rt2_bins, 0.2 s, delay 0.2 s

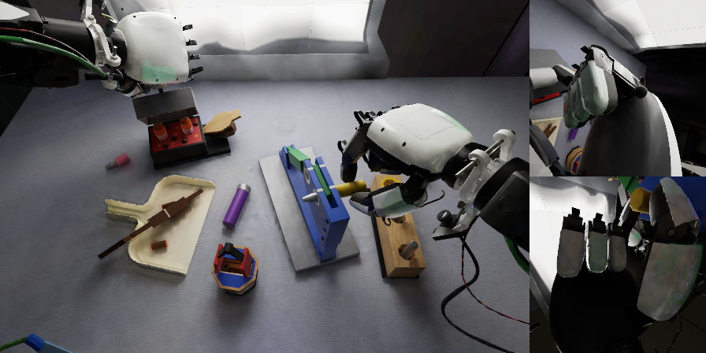R 397 -78 130, -10 86 -50, -95 -24 -22, 16, tips 47 92 68, 47 51 70, 23 73 8, 36 71 -7, 49 71 -22. L 618 221 146, 23 12 -97, 36 -93 -3, 24, tips 28 -98 75, 28 -46 78, 18 -73 13, 35 -70 1, 50 -70 -13. Camera 166 30 500, 57 2 -82, -2 -100 -4

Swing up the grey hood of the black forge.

0 128 128 128 128 128 128 255 128 128 128 128 128 128 128 128 128 128 128 128 128 128 128 138 130 125 129 121 128 227 128 128 128 128 128 128 128 128 128 128 128 128 128 128 128
